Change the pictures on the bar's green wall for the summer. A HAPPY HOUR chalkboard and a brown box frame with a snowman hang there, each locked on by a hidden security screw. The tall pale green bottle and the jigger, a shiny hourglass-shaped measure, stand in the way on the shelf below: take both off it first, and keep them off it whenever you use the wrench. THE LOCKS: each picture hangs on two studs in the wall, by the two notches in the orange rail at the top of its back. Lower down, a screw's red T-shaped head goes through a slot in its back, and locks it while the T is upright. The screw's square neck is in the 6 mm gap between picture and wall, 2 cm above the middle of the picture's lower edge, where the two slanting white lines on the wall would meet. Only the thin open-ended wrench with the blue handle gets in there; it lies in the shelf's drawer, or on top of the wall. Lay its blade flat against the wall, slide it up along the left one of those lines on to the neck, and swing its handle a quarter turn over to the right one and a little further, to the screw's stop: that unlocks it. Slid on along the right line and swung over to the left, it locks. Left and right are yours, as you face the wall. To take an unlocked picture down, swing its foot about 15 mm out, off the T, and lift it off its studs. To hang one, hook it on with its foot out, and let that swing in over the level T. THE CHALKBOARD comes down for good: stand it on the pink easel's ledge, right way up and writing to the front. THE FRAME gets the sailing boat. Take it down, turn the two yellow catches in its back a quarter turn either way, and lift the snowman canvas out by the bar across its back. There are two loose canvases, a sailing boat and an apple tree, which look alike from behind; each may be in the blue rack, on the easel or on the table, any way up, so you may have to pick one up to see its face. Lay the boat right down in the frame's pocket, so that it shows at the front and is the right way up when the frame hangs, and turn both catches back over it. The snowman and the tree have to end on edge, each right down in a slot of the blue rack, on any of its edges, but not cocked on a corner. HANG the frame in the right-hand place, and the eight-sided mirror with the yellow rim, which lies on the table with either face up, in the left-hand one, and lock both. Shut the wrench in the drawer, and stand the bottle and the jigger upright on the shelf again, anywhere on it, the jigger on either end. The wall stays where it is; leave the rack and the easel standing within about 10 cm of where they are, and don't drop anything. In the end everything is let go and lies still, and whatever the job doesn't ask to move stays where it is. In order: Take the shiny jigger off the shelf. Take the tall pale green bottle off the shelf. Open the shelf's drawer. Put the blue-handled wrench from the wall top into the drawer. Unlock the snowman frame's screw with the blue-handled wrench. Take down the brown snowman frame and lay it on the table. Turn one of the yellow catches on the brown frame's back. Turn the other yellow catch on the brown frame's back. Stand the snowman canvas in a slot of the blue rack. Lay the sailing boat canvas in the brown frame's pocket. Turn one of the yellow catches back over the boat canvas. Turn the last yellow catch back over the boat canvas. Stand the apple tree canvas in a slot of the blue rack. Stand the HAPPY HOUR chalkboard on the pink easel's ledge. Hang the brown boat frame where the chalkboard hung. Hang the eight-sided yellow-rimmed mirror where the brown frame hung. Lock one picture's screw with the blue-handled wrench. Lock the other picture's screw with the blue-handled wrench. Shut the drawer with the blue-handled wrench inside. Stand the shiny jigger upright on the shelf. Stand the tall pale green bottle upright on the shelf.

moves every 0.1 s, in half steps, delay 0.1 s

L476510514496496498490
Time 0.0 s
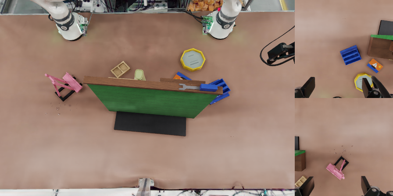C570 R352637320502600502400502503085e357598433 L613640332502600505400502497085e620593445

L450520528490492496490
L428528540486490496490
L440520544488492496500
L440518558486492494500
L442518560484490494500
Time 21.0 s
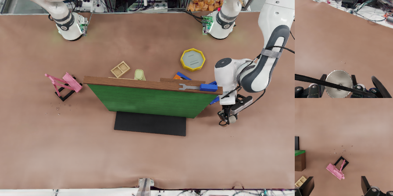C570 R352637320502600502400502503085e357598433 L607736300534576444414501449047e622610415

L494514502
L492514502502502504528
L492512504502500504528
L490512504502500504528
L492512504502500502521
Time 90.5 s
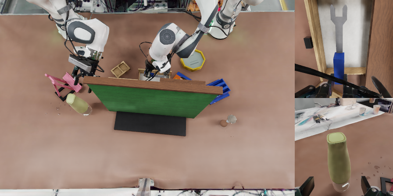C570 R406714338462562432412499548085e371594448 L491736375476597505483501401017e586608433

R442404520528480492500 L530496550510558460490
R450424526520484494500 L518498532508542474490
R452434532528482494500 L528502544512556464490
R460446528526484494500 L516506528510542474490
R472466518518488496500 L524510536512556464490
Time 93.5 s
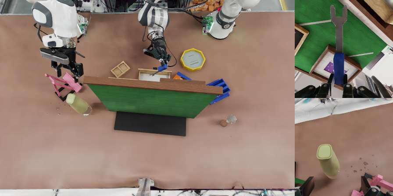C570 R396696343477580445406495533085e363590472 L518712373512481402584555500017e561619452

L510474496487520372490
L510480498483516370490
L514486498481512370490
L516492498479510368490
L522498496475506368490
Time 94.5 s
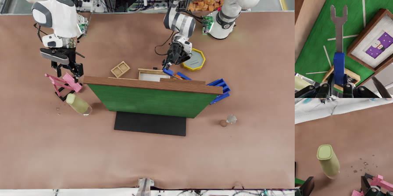C570 R396696343477580445406495533085e363590472 L518713367458484411549413492017e572609452

L552508486461496368490
L554508486461496368490
L560508484461494368490
L564510482463494368490
L568510480465494370490
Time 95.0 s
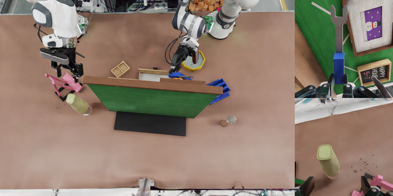C570 R396696343477580445406495533085e363590472 L527718362454504411460410517017e583602451

L572510478469496370490
L570506480475496384490
L566502484481494398490
L562498486483494412490
L562500486488490420490
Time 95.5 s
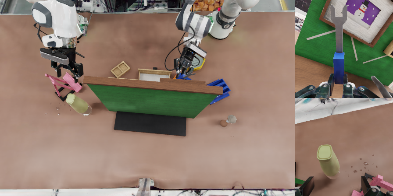C570 R396696343477580445406495533085e363590472 L538722358463519409414455525017e589599452

L566500486488488418490e359568715
L570500482487486408490e308628771
L572490466481486396490e268700809
L570466444471488388490e254770825
L558440426465490384490e264836813
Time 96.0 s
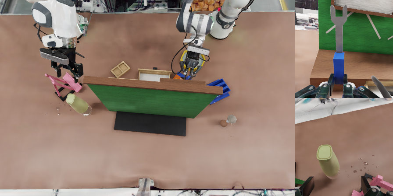C570 R396696343477580445406495533085e363590472 L552733361479540411402491519017e581604467

L552432422463492380490e294884773
L564444424465490372490e333928715
L584460427467488364490e377944643
L572470440471488392490e423862584
L554476448476492424490e458768540
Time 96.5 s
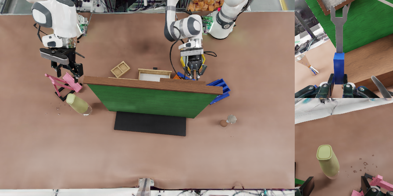C570 R396696343476580445406495533085e363590472 L563730355506539408414549515017e553643500

L530484462480498456490
L512492478488500478490
L502498490496502488490
L500498498500502494490e500502498
hold
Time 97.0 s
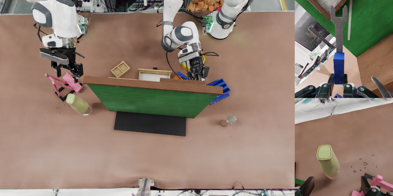C570 R396696343476580445406495533085e363590472 L568727349517526405428569506017e549674505

hold
L494506472e486502472
L481518410e463522410
L475536348e447540348
L485550328e445548326
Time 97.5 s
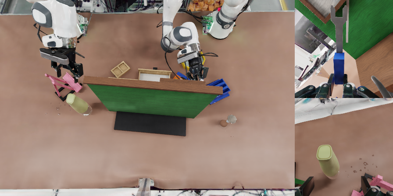C570 R396696343476580445406495533085e363590472 L565727345515526405430571508017e548674502

L503552362e459548356
L515542414
L508532464
L498524492
L496518502
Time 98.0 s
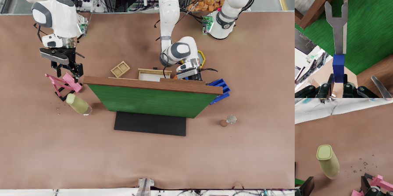C570 R396696343476580445406495533085e363590472 L564731326517528405429570508017e541676482

L502516502
L506514500
L508508496
L506504496
L502500496
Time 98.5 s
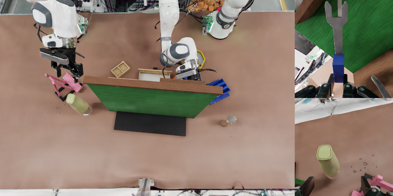C570 R396696343476580445406495533085e363590472 L565733326517527405429570508017e541679483

hold
hold
hold
hold
hold
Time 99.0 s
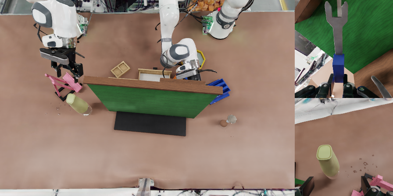C570 R396696343476580445406495533085e363590472 L565733326517526405430571507017e542681483

hold
hold
hold
hold
hold
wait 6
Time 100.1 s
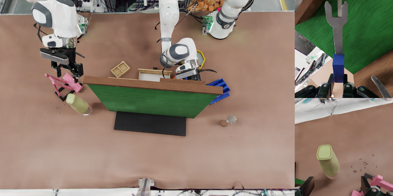C570 R396696343476580445406495533085e363590472 L564733326517526405429570507017e542680483

L504500500
L506500500
L506500500
L506500500
hold
hold
